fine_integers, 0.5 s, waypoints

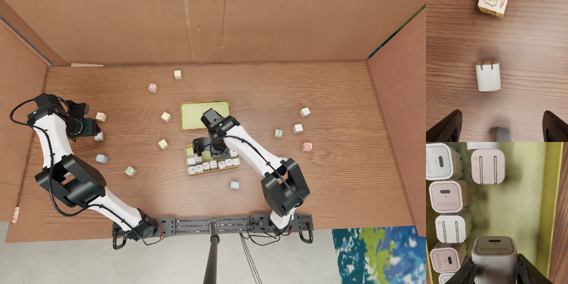R 288 -20 82, -4 16 -99, 99 14 -1, 29. L 380 485 110, 18 0 -98, 8 -100 1, 58. Camera 65 1 932, 29 -1 -96, -4 -100 0
28767,-1969,8241,-19671,-22691,-1505,2937,37992,48496,10969,31211,1322,2877,5841

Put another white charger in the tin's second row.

28690,-2019,8182,-19656,-22679,-1640,1870,38093,49895,8998,31282,2327,2543,5962
